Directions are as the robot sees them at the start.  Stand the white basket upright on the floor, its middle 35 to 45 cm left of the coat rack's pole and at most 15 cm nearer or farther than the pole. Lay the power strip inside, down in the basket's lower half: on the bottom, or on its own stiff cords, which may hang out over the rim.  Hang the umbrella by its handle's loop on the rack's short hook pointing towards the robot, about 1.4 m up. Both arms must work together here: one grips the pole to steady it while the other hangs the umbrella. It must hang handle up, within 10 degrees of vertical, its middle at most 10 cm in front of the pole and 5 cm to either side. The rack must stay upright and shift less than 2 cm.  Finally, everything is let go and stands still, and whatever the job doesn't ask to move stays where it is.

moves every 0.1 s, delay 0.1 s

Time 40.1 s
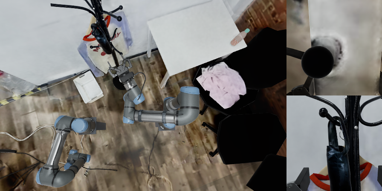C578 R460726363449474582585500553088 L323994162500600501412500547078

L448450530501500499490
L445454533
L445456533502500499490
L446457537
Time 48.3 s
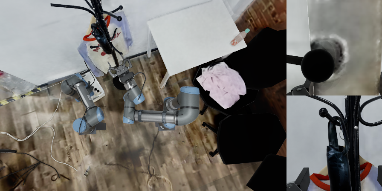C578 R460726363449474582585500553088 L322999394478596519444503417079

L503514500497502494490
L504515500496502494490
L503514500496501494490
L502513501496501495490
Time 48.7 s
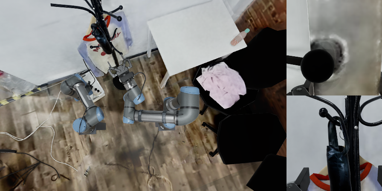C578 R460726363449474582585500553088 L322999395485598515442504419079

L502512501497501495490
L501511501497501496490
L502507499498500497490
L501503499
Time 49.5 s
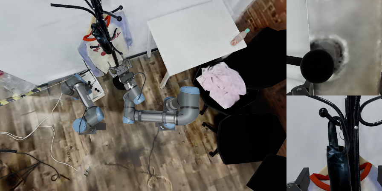C578 R460726363449474582585500553088 L322999396491599511442504419079

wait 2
L501501499500500500514
L501501499500500500509
L501501499500500500509
L501501499499500500505
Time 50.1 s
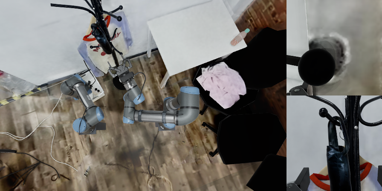C578 R460726363449474582585500553088 L322999396491599512442505419085

hold
hold
hold
hold
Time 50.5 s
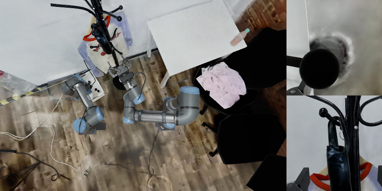C578 R460726363449474582585500553088 L322999396491599511442504419088

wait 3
L501494499
L501488499
L501478499
L500473500
L501470499
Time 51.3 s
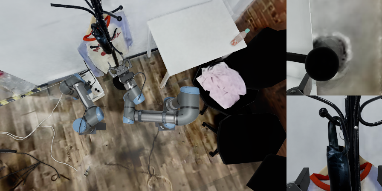C578 R460726363449474582585500553088 L323999395491599511442504419088

L501471499
L502463497
L503456496
L504441494500501500500
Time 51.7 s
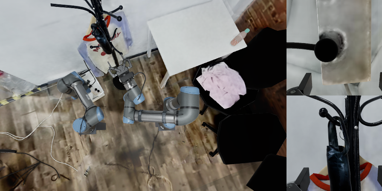C578 R460726363449474582585500553088 L324999394491599511442504419088

L506433493
L509426490498504498500
L512427488496506496500
L515428484493511494500
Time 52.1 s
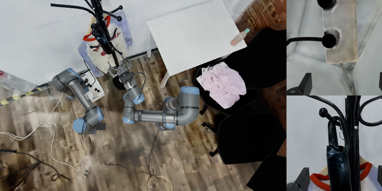C578 R460726363449474582585500553088 L327990390493599509440503420088

L517428482492513493500
L519430480490514493500
L519430480490514492500
L517440483491513494500
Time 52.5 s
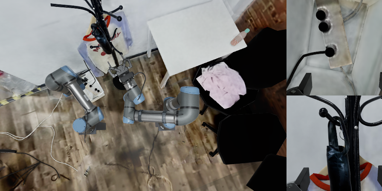C578 R460726363449474582585500553088 L333964383503600498428500431088

L514448486493511494500
L510466491495507496500
L507477493497505497500
L504491497
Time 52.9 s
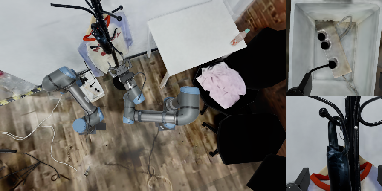C578 R460726363449474582585500553088 L338947379509599488420500441088

L502496499
hold
hold
hold
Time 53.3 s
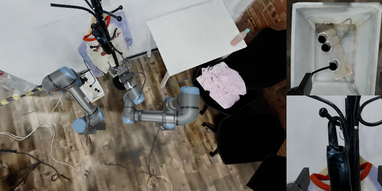C578 R460726363449474582585500553088 L339945378509599487419500442087

hold
hold
hold
hold
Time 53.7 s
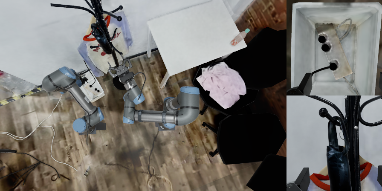C578 R460726363449474582585500553088 L339945378509599488419500442087

hold
hold
hold
hold
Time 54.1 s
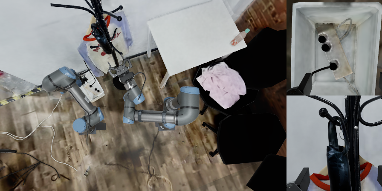C578 R460726363449474582585500553088 L339945378509599488419500442087

hold
hold
hold
hold
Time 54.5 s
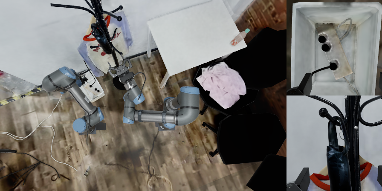C578 R460726363449474582585500553088 L339945378509599488419500442087

done
